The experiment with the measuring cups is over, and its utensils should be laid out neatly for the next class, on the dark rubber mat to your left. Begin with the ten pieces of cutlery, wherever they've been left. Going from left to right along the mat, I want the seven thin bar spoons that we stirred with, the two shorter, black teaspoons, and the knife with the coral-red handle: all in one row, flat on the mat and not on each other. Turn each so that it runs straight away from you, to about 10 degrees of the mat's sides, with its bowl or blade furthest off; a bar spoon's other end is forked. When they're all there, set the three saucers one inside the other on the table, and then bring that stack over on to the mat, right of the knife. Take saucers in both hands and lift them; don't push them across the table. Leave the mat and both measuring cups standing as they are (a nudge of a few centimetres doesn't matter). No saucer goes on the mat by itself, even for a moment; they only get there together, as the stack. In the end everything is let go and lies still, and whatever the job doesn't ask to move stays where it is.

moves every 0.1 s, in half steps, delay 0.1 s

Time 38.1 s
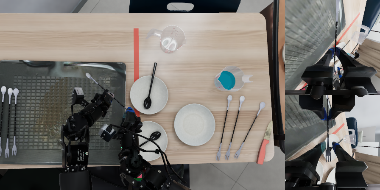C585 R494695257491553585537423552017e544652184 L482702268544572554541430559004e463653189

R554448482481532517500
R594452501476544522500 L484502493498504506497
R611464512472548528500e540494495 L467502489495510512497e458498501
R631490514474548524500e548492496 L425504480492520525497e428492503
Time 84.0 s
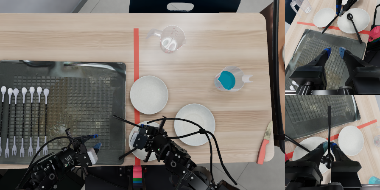C585 R505700239448576539526471592006e572642187 L477695230568566533521527406024e419629174

R493494461507456490494 L580488506511542511500
R496496476504472494494 L554490504508528505500
R499496490504486498494 L524498500502514504500
L512500499
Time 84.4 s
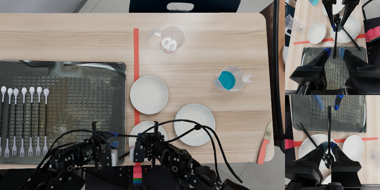C585 R504699233443577529504468595006e575639189 L488693231570568522498532405024e423634179

R504500500 L506502496
L506502496
L504502498e497496508
L504500498
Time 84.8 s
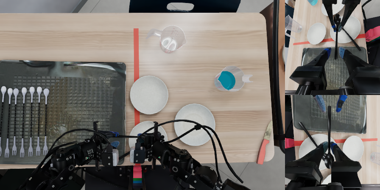C585 R504700233443577529503467594006e575639189 L489693231570568521498532405024e423635180

L502500498
hold
hold
L500518502500504500500
L504536502500508502500
